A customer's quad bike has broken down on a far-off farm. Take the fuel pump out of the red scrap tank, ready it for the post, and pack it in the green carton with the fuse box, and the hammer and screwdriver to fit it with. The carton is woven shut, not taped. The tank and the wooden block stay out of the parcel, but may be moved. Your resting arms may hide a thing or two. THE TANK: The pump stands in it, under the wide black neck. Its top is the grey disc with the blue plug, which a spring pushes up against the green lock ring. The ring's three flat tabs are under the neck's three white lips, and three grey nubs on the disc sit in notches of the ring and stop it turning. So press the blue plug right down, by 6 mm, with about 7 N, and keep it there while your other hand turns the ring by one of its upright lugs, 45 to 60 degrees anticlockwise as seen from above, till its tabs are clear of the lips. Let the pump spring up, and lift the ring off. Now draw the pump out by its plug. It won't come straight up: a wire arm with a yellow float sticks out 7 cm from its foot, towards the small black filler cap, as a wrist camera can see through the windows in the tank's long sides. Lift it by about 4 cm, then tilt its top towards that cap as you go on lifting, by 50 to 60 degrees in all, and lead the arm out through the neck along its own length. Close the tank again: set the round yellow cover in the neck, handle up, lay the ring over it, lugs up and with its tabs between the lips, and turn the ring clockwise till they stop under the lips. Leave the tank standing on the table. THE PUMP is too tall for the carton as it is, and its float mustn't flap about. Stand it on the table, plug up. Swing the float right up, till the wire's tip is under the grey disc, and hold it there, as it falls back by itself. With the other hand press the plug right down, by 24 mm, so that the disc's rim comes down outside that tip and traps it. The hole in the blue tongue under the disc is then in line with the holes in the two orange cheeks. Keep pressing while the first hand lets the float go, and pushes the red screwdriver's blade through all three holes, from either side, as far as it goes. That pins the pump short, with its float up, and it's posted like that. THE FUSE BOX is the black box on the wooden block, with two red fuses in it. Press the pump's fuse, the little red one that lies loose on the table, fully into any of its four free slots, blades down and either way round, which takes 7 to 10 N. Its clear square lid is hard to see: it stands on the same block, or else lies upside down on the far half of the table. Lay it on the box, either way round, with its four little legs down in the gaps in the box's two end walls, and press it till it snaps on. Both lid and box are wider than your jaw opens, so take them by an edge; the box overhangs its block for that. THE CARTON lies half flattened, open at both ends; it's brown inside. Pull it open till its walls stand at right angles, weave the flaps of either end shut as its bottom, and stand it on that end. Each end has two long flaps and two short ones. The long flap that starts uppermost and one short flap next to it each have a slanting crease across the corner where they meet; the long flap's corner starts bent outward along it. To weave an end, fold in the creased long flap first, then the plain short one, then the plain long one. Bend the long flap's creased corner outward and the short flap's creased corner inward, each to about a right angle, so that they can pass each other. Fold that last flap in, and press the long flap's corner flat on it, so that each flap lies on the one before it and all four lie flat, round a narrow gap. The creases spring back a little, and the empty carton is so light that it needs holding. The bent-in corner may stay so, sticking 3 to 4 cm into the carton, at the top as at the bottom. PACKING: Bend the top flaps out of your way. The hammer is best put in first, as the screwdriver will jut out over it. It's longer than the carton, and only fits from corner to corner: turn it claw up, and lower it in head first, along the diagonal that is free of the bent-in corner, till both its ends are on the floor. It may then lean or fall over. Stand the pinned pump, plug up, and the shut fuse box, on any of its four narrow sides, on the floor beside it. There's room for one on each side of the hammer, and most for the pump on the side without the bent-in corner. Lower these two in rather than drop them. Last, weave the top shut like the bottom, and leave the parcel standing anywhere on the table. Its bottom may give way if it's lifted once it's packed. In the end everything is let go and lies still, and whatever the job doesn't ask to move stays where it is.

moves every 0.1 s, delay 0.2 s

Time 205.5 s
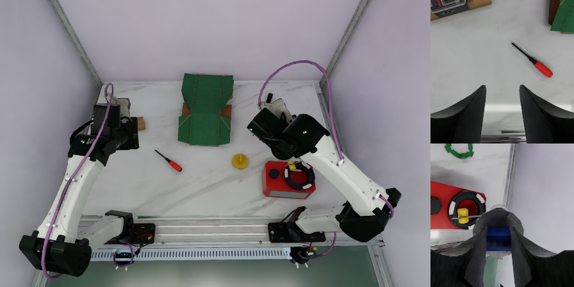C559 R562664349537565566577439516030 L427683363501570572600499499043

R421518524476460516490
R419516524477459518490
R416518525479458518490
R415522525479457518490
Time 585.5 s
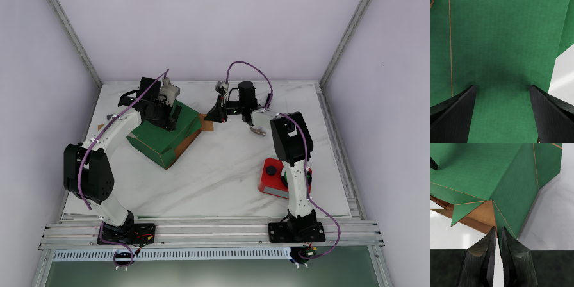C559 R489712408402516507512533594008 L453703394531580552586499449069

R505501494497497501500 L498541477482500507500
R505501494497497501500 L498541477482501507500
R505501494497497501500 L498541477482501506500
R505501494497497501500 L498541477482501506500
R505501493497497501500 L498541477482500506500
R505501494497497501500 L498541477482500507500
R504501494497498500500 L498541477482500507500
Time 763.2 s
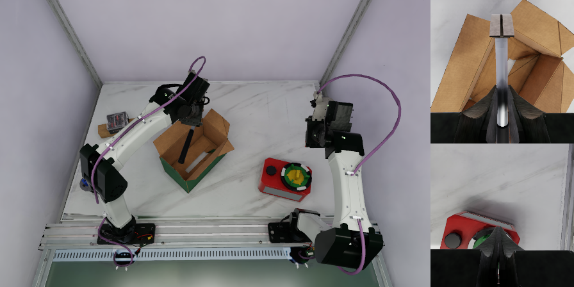C559 R580685366500572570600500500000 L482686384516580558597499474012

L501534490487502502490
L501537490487501502490
L500534490489501502490
L499535489490501502490
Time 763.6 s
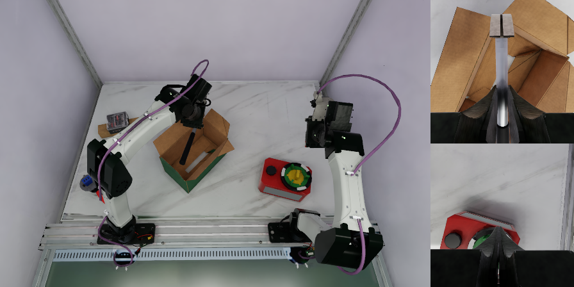C559 R580685366500572570600500500000 L483691384516583553597498474012

L499535489491501502490
L500534490491501502490
L500528491492501501490
L501527492492502501490
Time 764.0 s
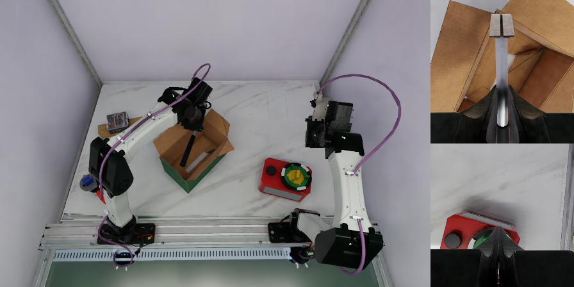C559 R580685366500572570600500500000 L483696383515585550597498474012

L500528491492502501490
L500531490492502502490
L499532489491502502490
L499530490491502502490
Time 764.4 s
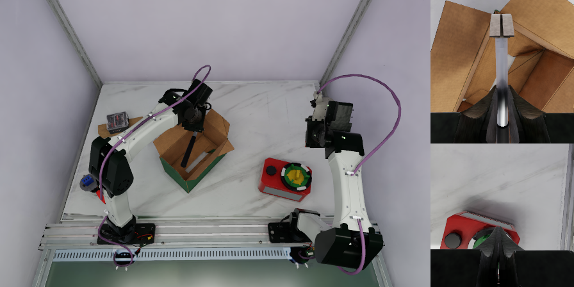C559 R580685366500572570600500500000 L483698384516585550597497475012

L500527490492502502490
L499525490492502502490
L499524489492501502490
L498523489492501502490
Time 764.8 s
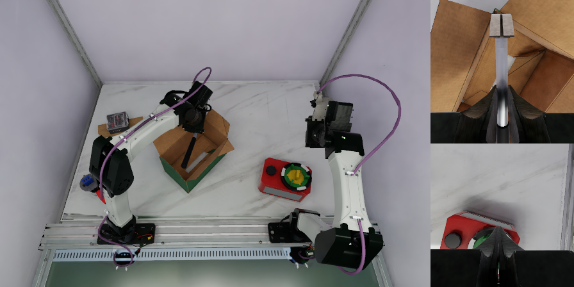C559 R580685366500572570600500500000 L483700384516585550597497475012

L498523489492502502490
L498523488492502502490
L498523488491502503490
L498522488491502503490
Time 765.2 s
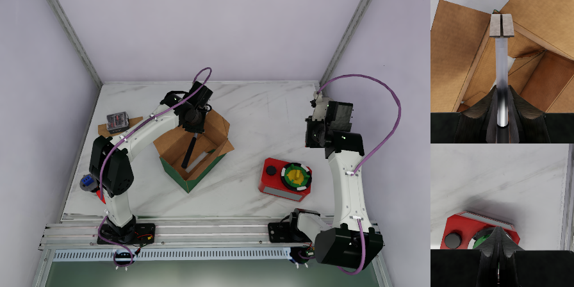C559 R580685366500572570600500500000 L483700384516585550597497475012

L498521488492502503490
L498521488492502502490
L498520488492502502490
L498520488492502502490
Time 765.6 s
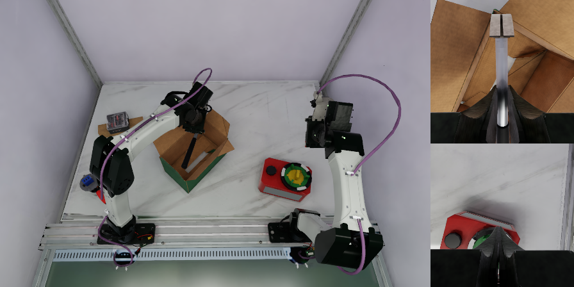C559 R580685366500572570600500500000 L483701384516585550597497475012

L498520488492501502490
L498520488492502502490
L498520488492502502490
L498520488492502502490
L498520488492502502490
L498520488492502502490
L498518489492501502490
L498515491494501502490
L497509494496500502490
L497504495497500502490
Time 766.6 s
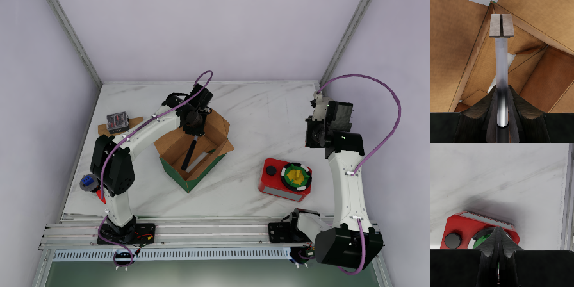C559 R580685366500572570600500500000 L483704383516587546596496474012

L497502496
L497502496
L497502496
L497507496
L497513497
L498519497
L499522499
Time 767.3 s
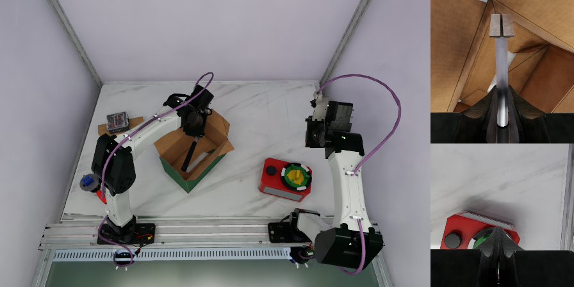C559 R580685366500572570600500500000 L483706382516588545596496474012

L500522501
L502520503
L502518504
L503518504
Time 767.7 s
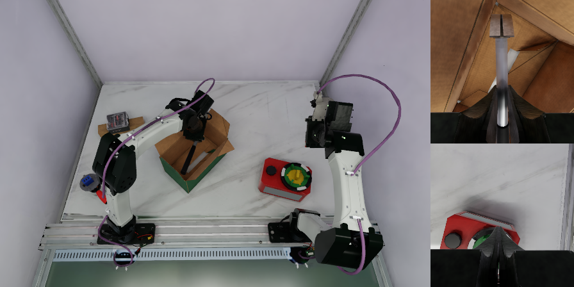C559 R580685366500572570600500500000 L482712381514590542596498474012

L503519504
L502519504502500498490
L502519503504500498490
L502519504505500498490
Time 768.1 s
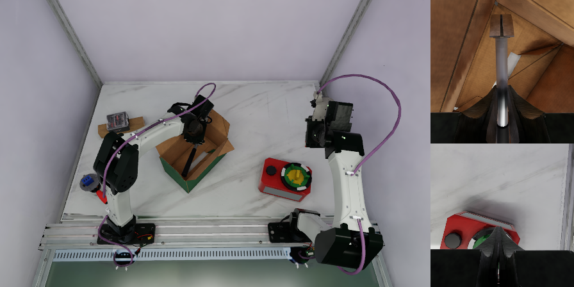C559 R580685366500572570600500500000 L482718381514589542596498474012

L502517504507500498490
L504514506509500497490
L504510507510500497490
L504506508511500497490
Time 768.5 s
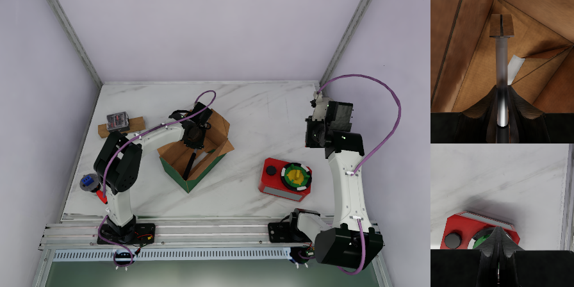C559 R580685366500572570600500500000 L482726380514589543596497474012

L504501509512500497490
L503499508512500497490
L501499504511500498490
L501500502510500499490
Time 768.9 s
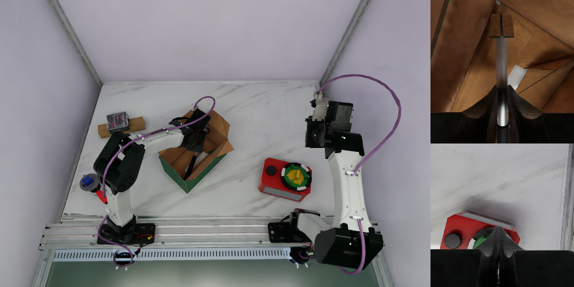C559 R580685366500572570600500500000 L482731382517586549597496474012

L501501501510500499490
L500502501510500499490
L500504499509501499490
L499505499508501500490
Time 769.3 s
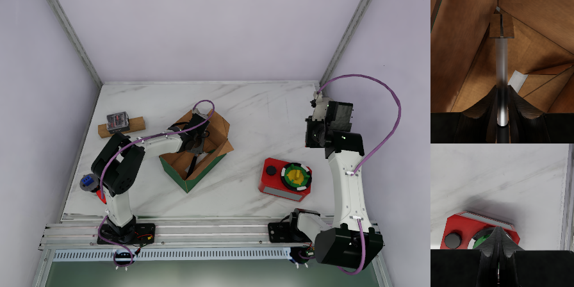C559 R580685366500572570600500500000 L482732382519581555597495474012

L499506499508501500490
L498507498508501501490
L498505497506501502490
L497505496504501502490
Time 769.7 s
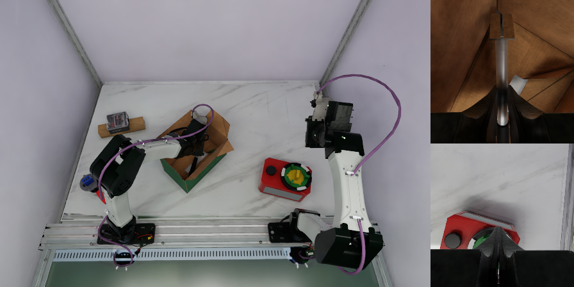C559 R580685366500572570600500500000 L483734383521576561596495474012

L497505496502501503490
L497505496501501503490
L497505496500501503490
L497505496500501503490
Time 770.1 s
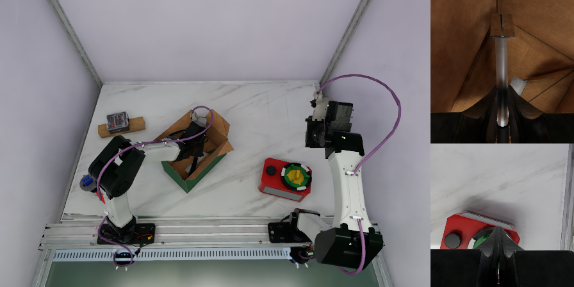C559 R580685366500572570600500500000 L483734383521574564596495474012

L497505496500501503490
L497505496500501503490
L497505495500501503490
L497505496500501503490
L497505496500501503490
L497505496
L497505496
L498504497
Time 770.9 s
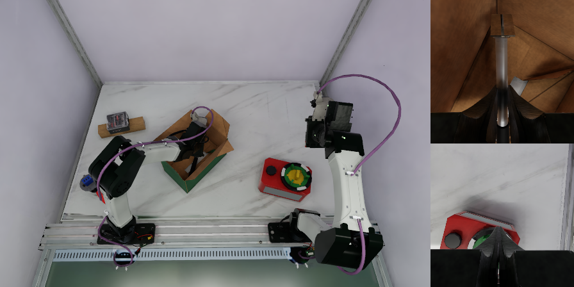C559 R580685366500572570600500500000 L483734383521573565596495474012

L498503498500500501490
L499502499
L500500500500500500490
L500500500500500500506
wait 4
L500501500500500500514
hold
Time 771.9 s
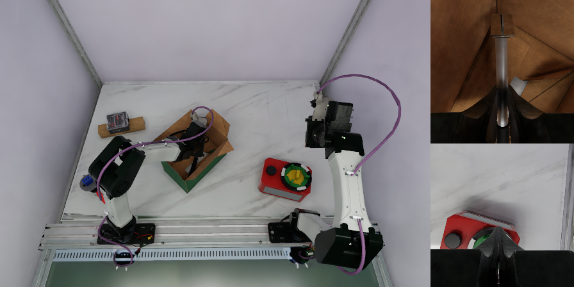C559 R580685366500572570600500500000 L483734383521573565596495474012

hold
L499502499499500501492
L498502498498500501491
L498502498498500501493
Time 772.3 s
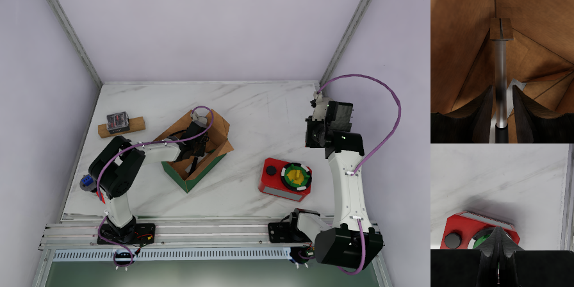C559 R580685366500572570600500500000 L483733384522572566596495474025

L498503498
L498503497
L498503497
L498503497498500501508
L498502498498500501508
L498503497498500501506
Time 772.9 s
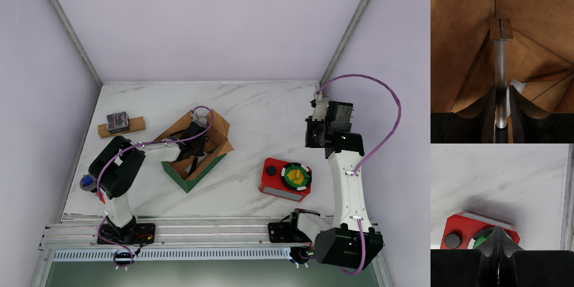C559 R580685366500572570600500500000 L483733384522572566596495474018

L498502497
L499502497
L498503497
L498495496
L497487495
L497477494
L498466494
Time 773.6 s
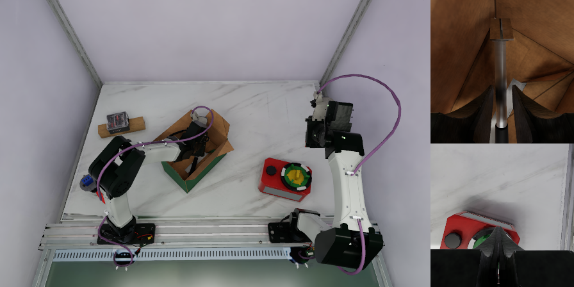C559 R580685366500572570600500500000 L483734384522573565596495474024

L500452495
L502445496
L501441494
L499442491
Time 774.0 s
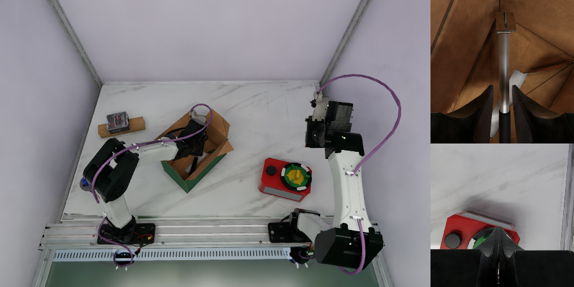C559 R580685366500572570600500500000 L482728382521574564596496474024

L496440489
L495437487
L493432485
L492428483
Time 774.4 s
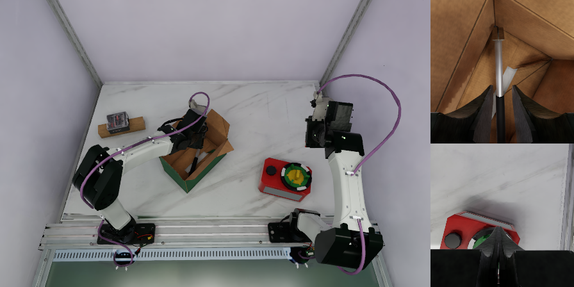C559 R580685366500572570600500500000 L483711381523572565596495473024

L479433485498496501491
L467439488497493502491
L439458496496487503486
L417471504496481503492
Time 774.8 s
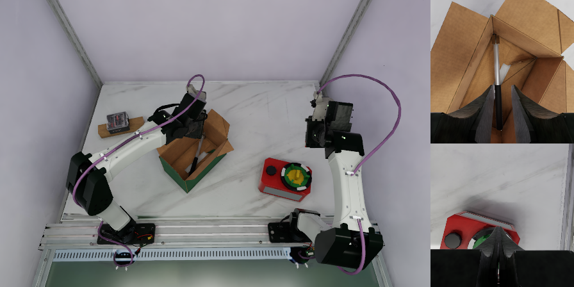C559 R580685366500572570600500500000 L483691379524571566596494472020

L400485505495478503504
L399491500496478503506
L404499488495480502512
L409506480494482502507
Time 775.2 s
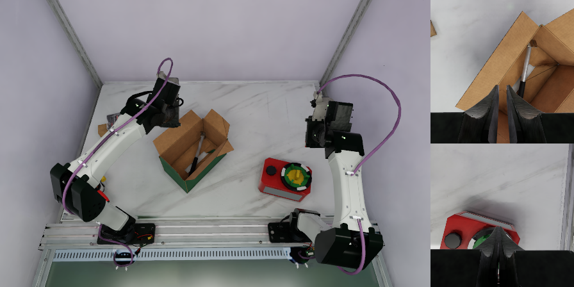C559 R580685366500572570600500500000 L459681383509571569600495493013

L412510472494482501514
L415512468495481500509
L420516460496481500514
L424519455496481500509
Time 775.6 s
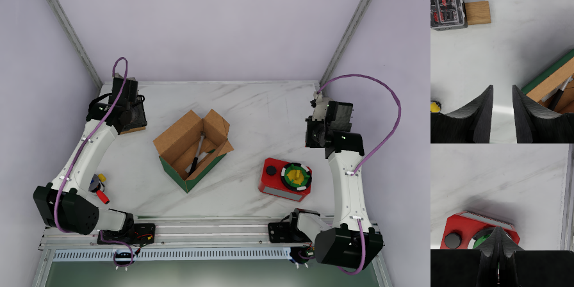C559 R580685366500572570600500500000 L427682380489573567598497519027

L431523449497480499510
L436525447498480499500
L444529444499479499500
L449532442500480499500
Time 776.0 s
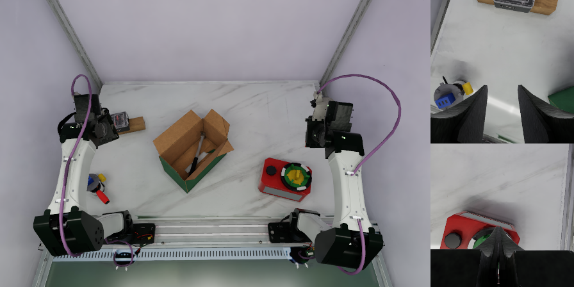C559 R580685366500572570600500500000 L401689365471575559590499544040

L459537445501481499500
L466540448501482500500
L482527471502491500500
L493512490503498500500
